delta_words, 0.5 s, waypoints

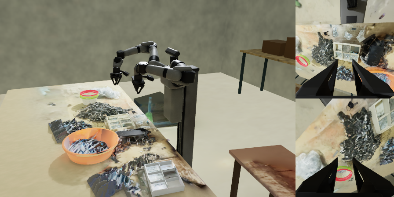R -261 623 2060, -6 99 -12, -32 -13 -94, 39. L -71 569 1715, -7 97 22, 33 23 -92, 39. Base. Camera 834, 0 34 94, 100 0 0

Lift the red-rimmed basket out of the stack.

R near 1 tipaway 0 open 1 L right 1 up 1 tipnear 1 open 1 B522489500
